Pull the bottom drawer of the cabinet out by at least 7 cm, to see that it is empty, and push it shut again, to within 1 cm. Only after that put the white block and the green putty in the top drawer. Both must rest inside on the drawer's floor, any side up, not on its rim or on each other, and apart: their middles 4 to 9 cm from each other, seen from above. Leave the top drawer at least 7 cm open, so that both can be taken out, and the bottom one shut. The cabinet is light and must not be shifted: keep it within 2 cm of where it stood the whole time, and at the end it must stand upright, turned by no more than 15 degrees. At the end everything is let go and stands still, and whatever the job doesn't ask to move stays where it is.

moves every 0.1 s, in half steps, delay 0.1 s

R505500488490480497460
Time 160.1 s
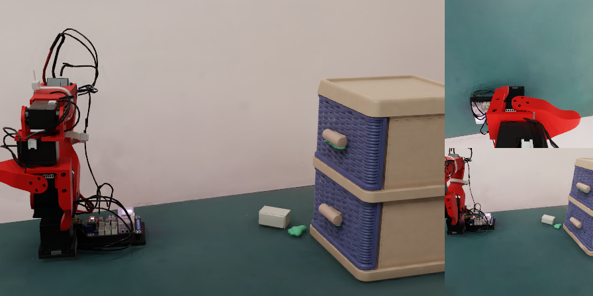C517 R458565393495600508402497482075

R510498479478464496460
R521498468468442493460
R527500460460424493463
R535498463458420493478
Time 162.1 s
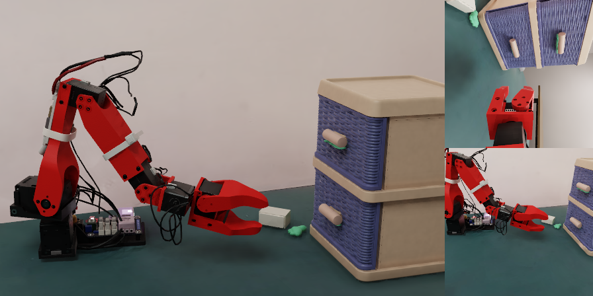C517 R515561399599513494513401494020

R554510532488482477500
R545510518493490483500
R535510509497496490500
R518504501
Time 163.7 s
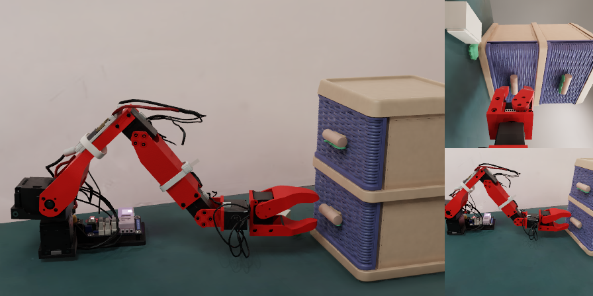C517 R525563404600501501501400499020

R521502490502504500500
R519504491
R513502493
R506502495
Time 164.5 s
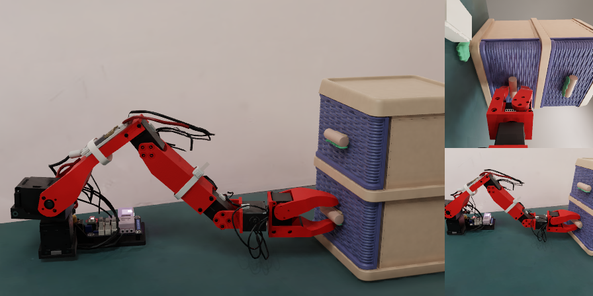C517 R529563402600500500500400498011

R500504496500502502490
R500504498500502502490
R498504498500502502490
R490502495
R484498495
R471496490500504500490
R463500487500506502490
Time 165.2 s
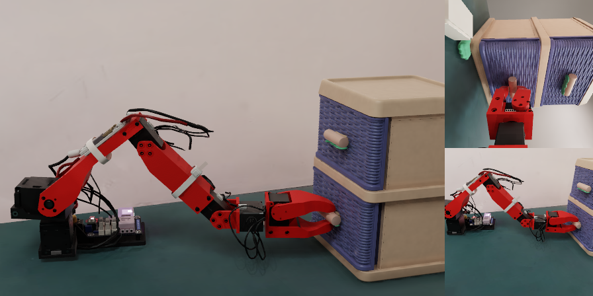C517 R527563402600500499500400498011

R459502487500506504490
R459502487500508502490
R457502486500508502490
R461500487500508502490
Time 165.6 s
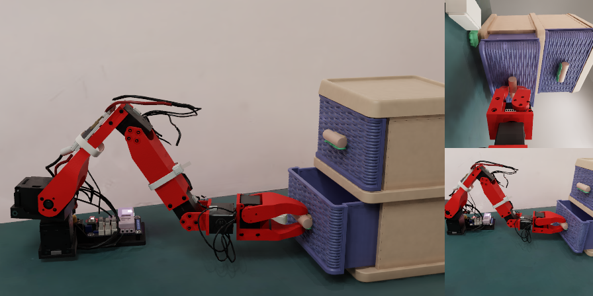C517 R519563400600500495499400498011

R473502488500506504490
R477502488500506504490
R477500488498508502490
R477502488500506502490
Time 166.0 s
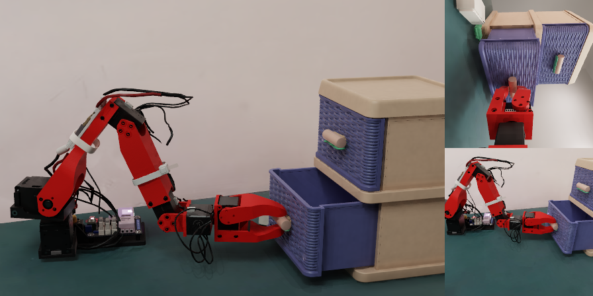C517 R514563399600499493499400498011

R479502490500506502490
R483502491498506504490
R483500491498506502490
R481500488500508502490
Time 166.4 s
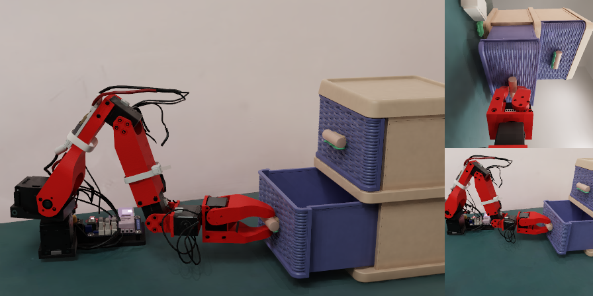C517 R512563398600499491499400498011

R481502488500508504490
R487502491498506504490
R493502491498506502490
R495500492
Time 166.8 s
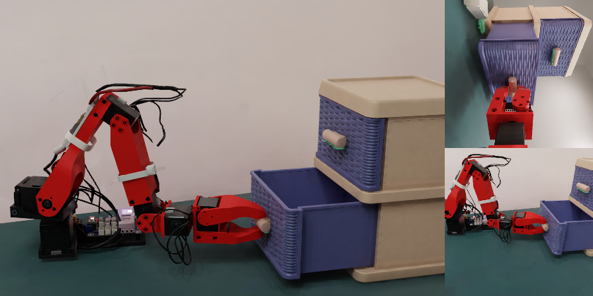C517 R511563398600500490499400498011

R493498491
R493498491
R495500492
R496500494
R496500494
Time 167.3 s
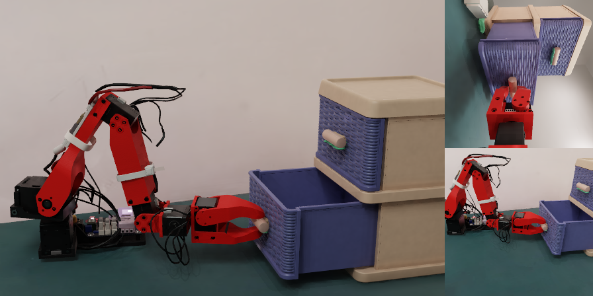C517 R510563397599500489500400498012

R498500496
hold
hold
hold
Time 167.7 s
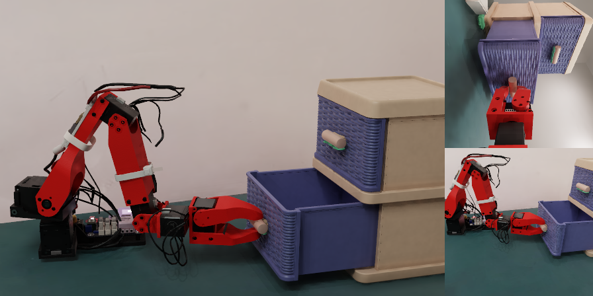C517 R510563397599500488500400498011

R511500509500494502490
R521502516502490502490
R537500519500488498490
R548502522500486500490
R552502524502486500490
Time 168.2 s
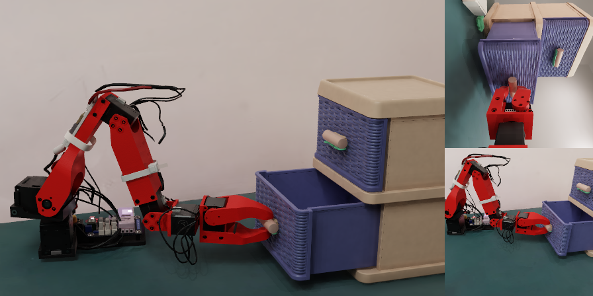C517 R515563397600502490502400498011

R548502524502486498490
R532502521502488498490
R526502522502490498490
R528502522502490500490
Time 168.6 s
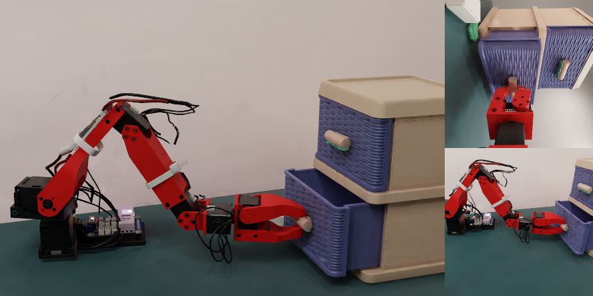C517 R522563399600502494502400498011

R526502522502490498490
R520502520502490498490
R516502519502492500490
R516500519502492500490
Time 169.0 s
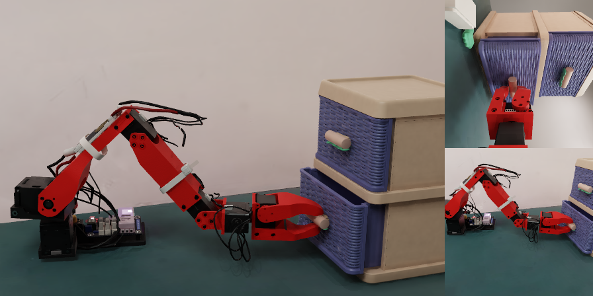C517 R526563400600502496502400498011

R518502520502492498490
R518502520502492498490
R515502517502492500490
R509500517502494500490
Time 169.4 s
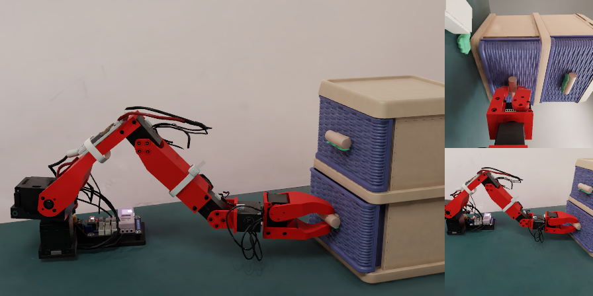C517 R528563401600502497502400498011

R505502516502494498490
R503502514502494498514
R503500514502494500509
R503500514502494500507
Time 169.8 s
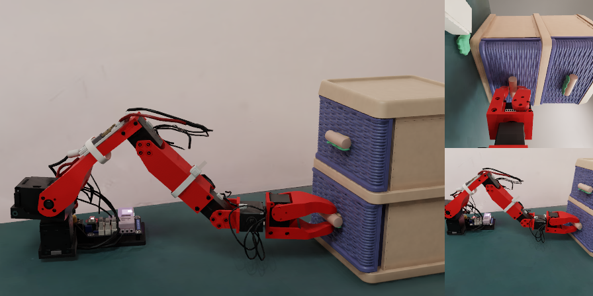C517 R528564401600504498504400499018

R503494514502494496500
R501494508502496496500
R502496504
R502496504
R502496504
R502496504
R502496504
R502498504
R500496502
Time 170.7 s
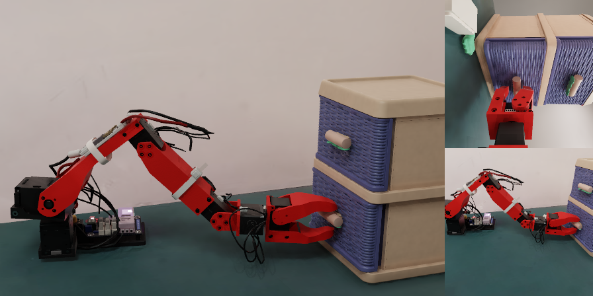C517 R528564401600504498504400499019

hold
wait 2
R483500491498504498500
R466498479498510498500
R454486474500512506500
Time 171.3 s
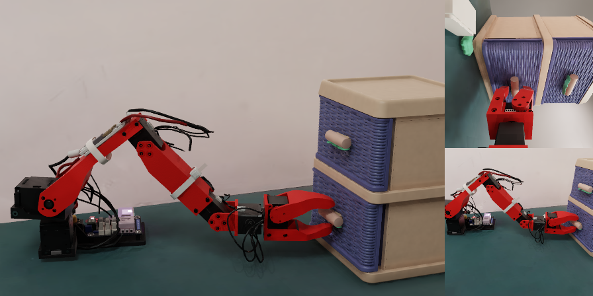C517 R526564401600502498502400499019

R452470474501512508500
R472444480502510506500
R489428485501506510500
R502426496500502504500
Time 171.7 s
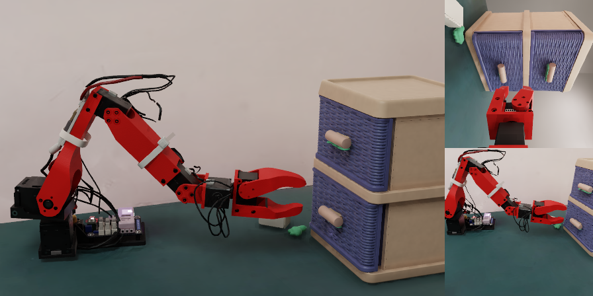C517 R520554400599510495510401499019

R512432503500498500500
R524468506500496504500
R534494505500496500500
R522510502
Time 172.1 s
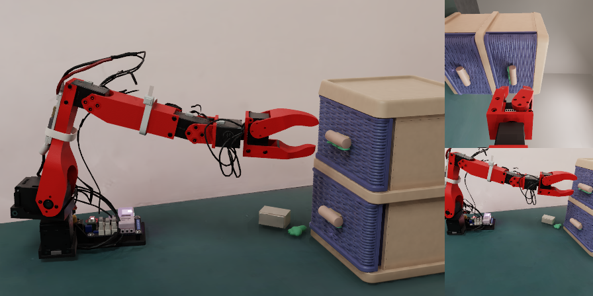C517 R525541401600504497504400499019

R504514496499502508500
R498510494500502506500
R498510494500502506500
R498510494
R498510494
R498506494
R500504496
hold
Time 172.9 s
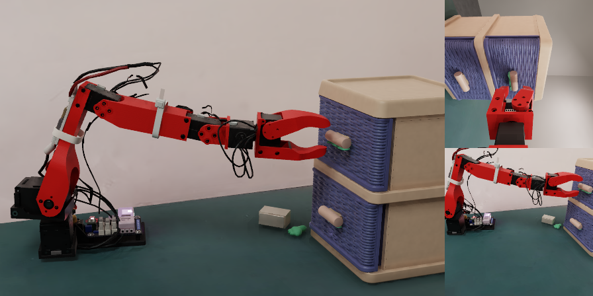C517 R526543401600507497507400499019

hold
R508504501
R516506503502498502500
R518504503
R518502503500498502500
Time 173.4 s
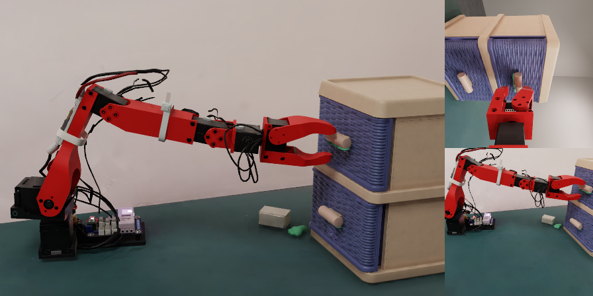C517 R528545401599510497510401499019

R512502503
R504500502
R500500502500500500481
R500500502500500500481
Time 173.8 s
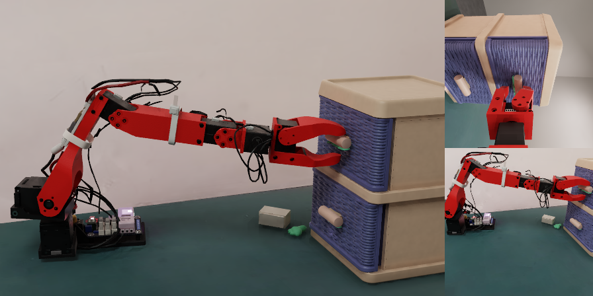C517 R529544401600509497509400499014

R502498502500500498487
R500502502500498502488
R500502502500500502488
R500502502500500500488
R491502493500504500490
R481502482500508500490
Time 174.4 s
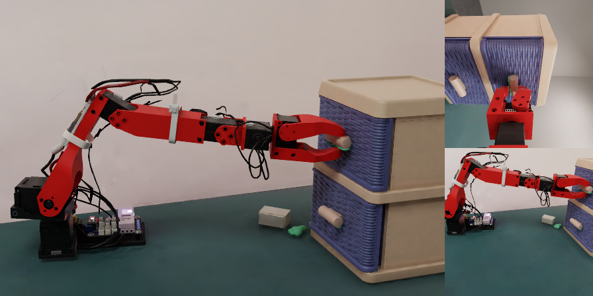C517 R529544401600507497507400499013

R467508481500508504490
R459510485500508506490
R457510484502508506490
R457510484502508506490
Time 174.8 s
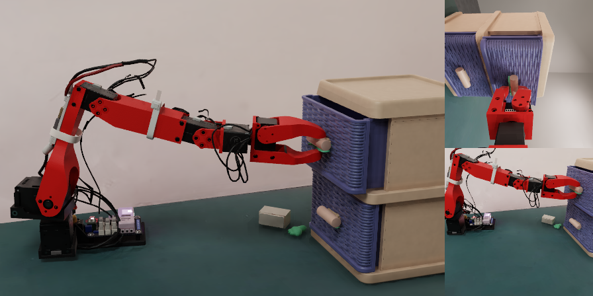C517 R522544399600507494506400498013

R455510484500510506490
R455508484500510506490
R455508482500512506490
R459508481500512506490
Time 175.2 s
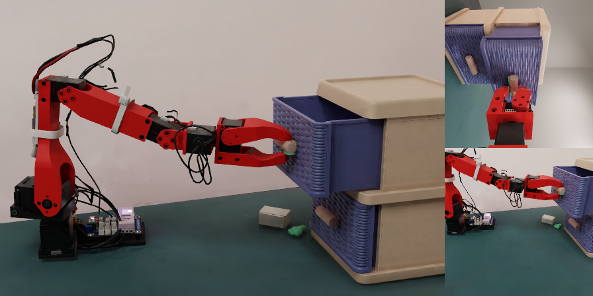C517 R514544397599507490507400497013

R473506484500510504490
R477504484500510504490
R475504484500512504490
R475502484500512504490
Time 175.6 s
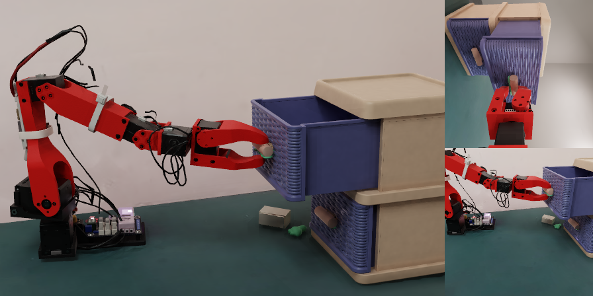C517 R510544396599509486508400497013

R479500484500512502490
R485500487500510500490
R485500485500510502490
R483498485500512502490
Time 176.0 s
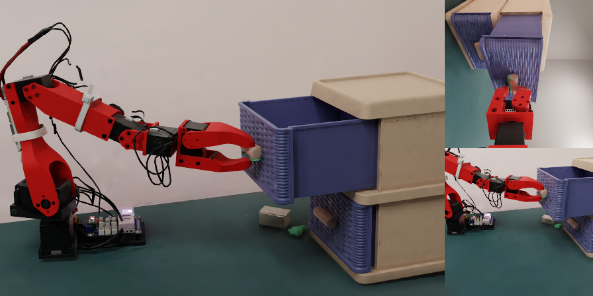C517 R507544394598511482510401497012

R481496486500512500490
R487498489500508500490
R493498491498506498490
R495498492498506498490
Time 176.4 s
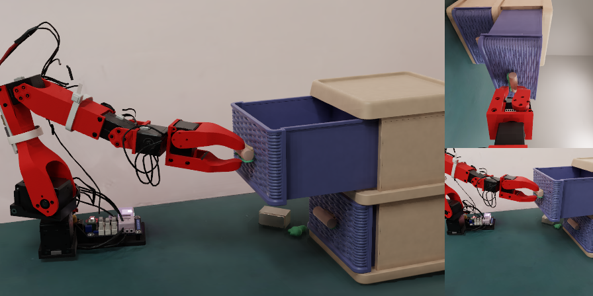C517 R505544394597511480511401496011

R495498492500506498490
R495498492500506498490
R495498492498506498490
R496498494
hold
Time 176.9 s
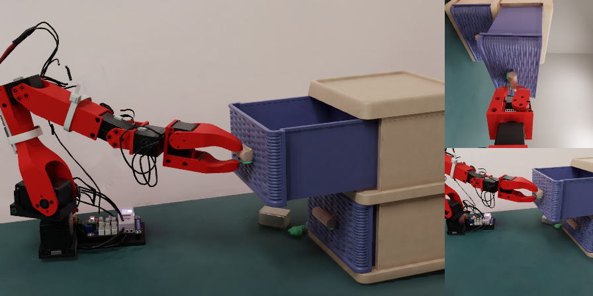C517 R505544393597511479511401496011

hold
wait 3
R504496504500496500491
R509496509502494500491
R509494509500494500491
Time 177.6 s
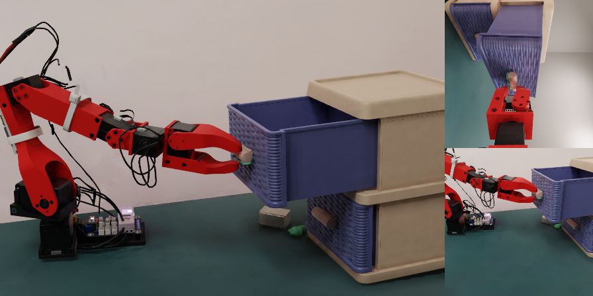C517 R504544392597511478511401496010

R509494509500494500491
R511494509500494500493
R509500507500494502519
R505506506500496502519
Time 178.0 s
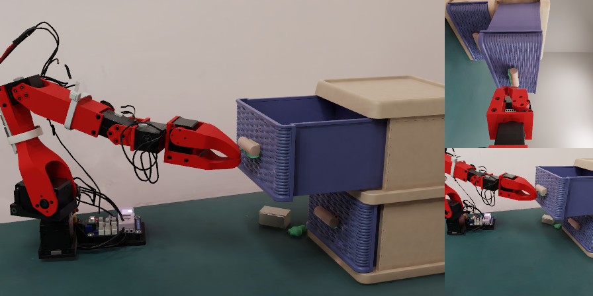C517 R505543392597511478511401496006

R504504506502496500517
R505500506500496500508
R505498506
R505498506
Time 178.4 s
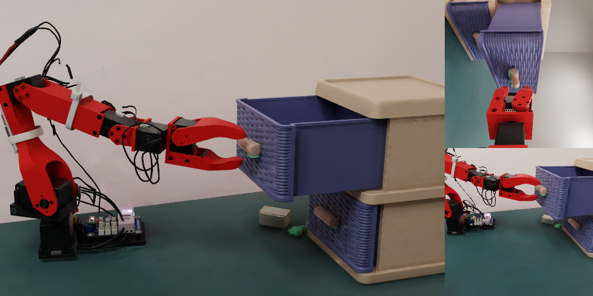C517 R505544392597511478511401496019

R505500506
R504500506
hold
hold
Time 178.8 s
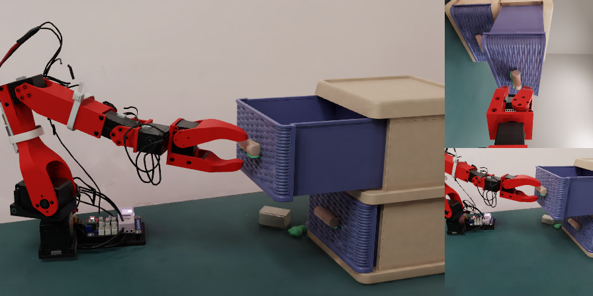C517 R506544393597513480512401496019

hold
hold
R504496506500496496500
R507494513500492494500
R511496511500492496500
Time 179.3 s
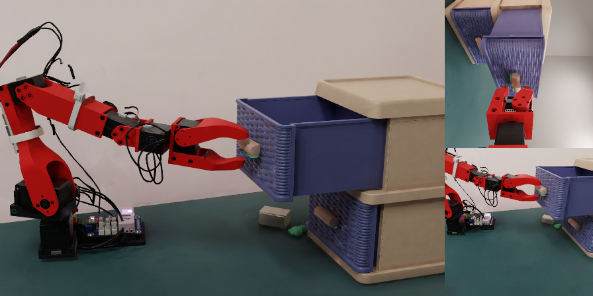C517 R506544394598511483510401497019

R513498507500494496500
R508498505
hold
R502498502500500500481
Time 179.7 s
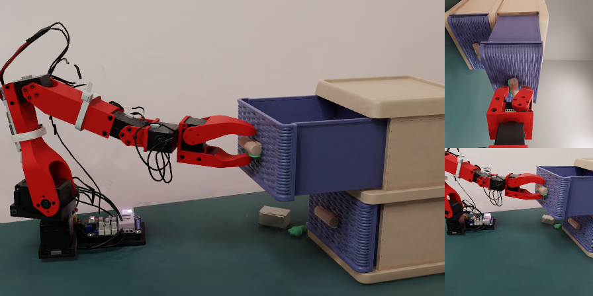C517 R508543395598509485509400497017

R502498502500500500481
R502498500500500498486
R500498500500500500488
R500500500500500500488
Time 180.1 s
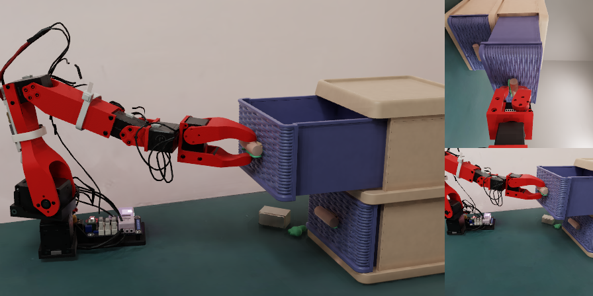C517 R508543395598510485509400497013

R500498500500500498488
R494500496500504502490
R489500491500506502490
R485498489500508500490
R487502491500508502490
R483496491500508498490
R481496490500508498490
R481496490498508498490
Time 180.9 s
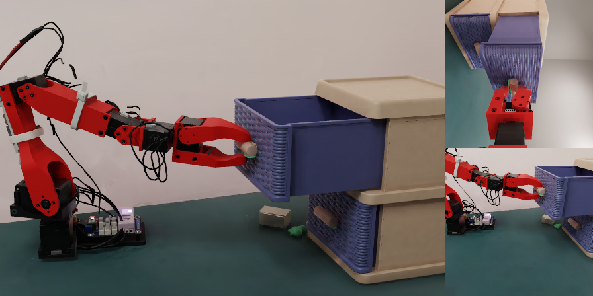C517 R506543395598510484510401497013

R487498491498508498490
R491496491500506498490
R493496491500506498490
R493498491498506498490
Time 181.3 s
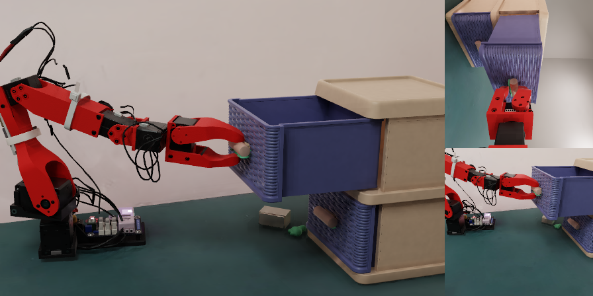C517 R505543395598510483510401497013

R493498491498506498490
R495496494
R496498494
R496500496
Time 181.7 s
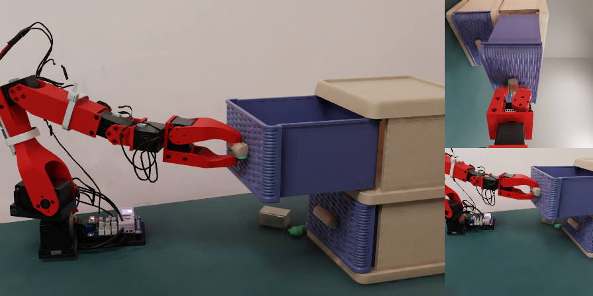C517 R504543394598510482510401496013

hold
hold
hold
hold
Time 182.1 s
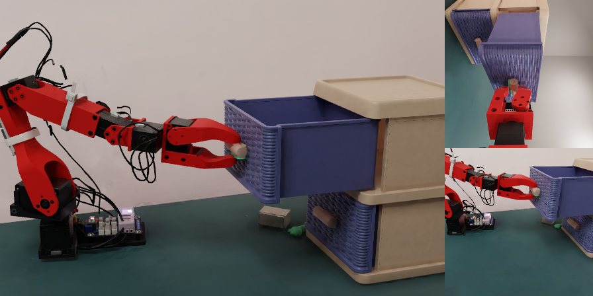C517 R504543394598510481510401496013

R500500500500500500514
R500498500500500500507
R500500500500500500505
R502502502
R502502502
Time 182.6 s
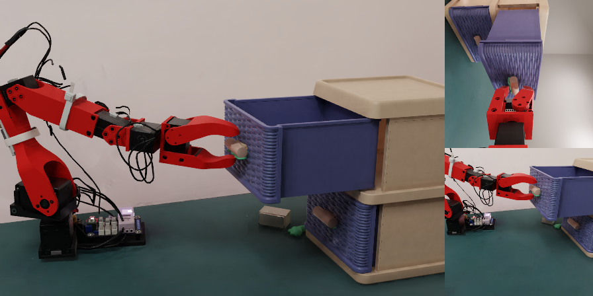C517 R504543393597510479509401496020

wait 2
R484502497500504502500
R467502491500510500500
R461512513532500507519
R463530537565488519519
R472532552578480526515
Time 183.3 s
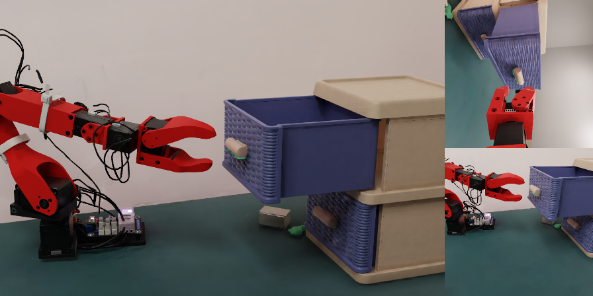C517 R497546395596521482516405473032

R481538559586480533507
R483540561583482545500
R481544563576486558500
R483544565567496566500
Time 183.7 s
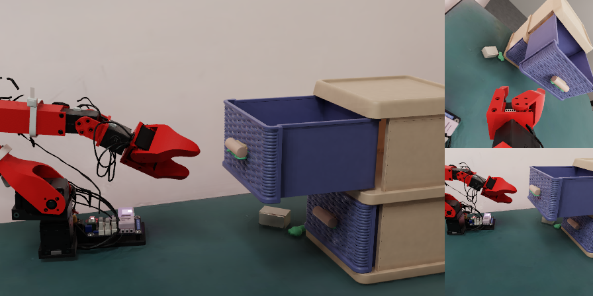C517 R492557410580557521550459424038

R485548563554504573500
R506540549537518561500
R523536536524528548500
R542530522519538538500
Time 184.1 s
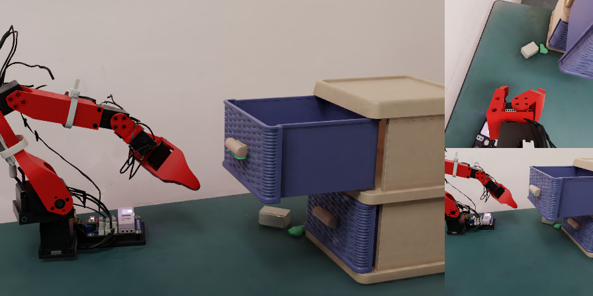C517 R494565419556577530543504410038

R557528511514544531500
R559524509512544527500
R557526509512542527500
R548520508511534519500
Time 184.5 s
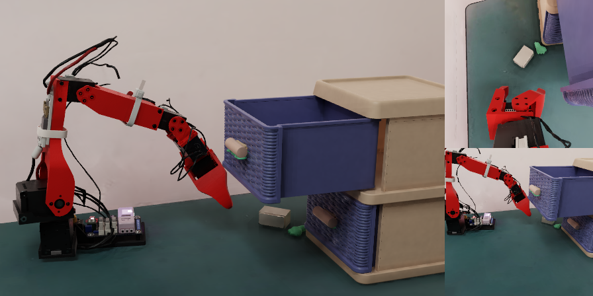C517 R505569422549584524516518403038

R536516505507524515500
R520510502503514508500
R506506498
R500502496
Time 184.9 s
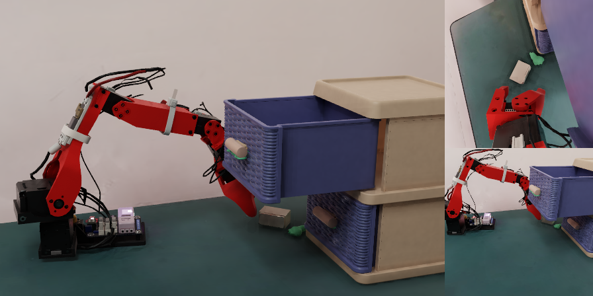C517 R509570423546586522505522403038

R498504498
R500502498
hold
hold
hold
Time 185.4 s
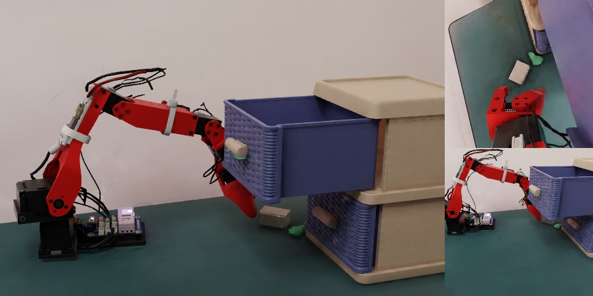C517 R510571423546586521504522402038

hold
R512502505
R525504510
R529510512
R531514513
R521518508
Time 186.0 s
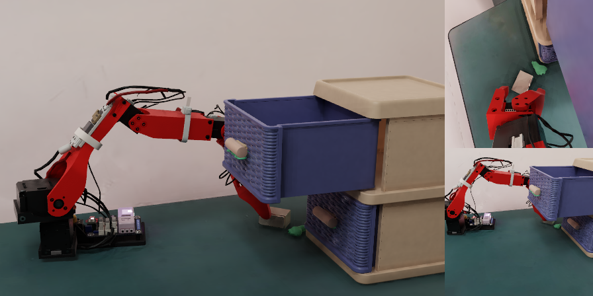C517 R515573425545587521503522402038

R514520505
R508512503
R502504500
R502498500500500498462
